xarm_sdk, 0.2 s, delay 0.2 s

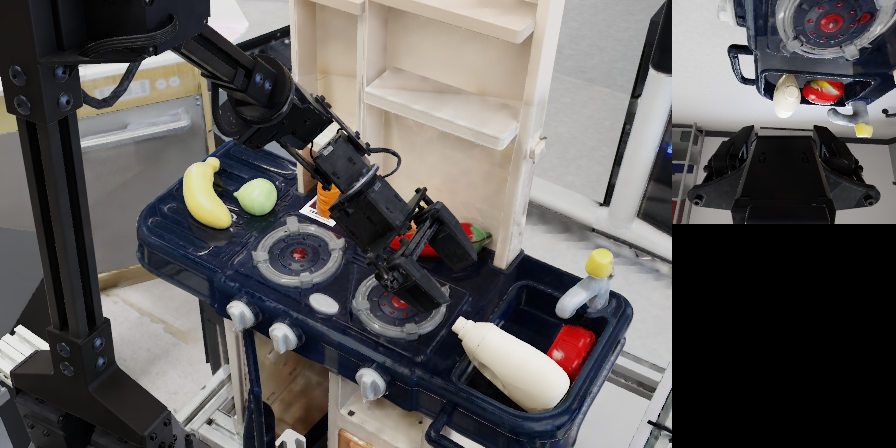R 269 -83 87, 10 -76 -65, 99 16 -2, 50. Camera -167 -299 550, 61 45 -65, 59 -81 0
arm.set_servo_cartesian([268.7, -82.6, 87.2, -177.8, 49.7, 100.8])
arm.set_gripper_position(836)

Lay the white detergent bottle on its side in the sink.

arm.set_servo_cartesian([268.1, -81.7, 89.1, -178.9, 50.1, 99.8])
arm.set_gripper_position(847)
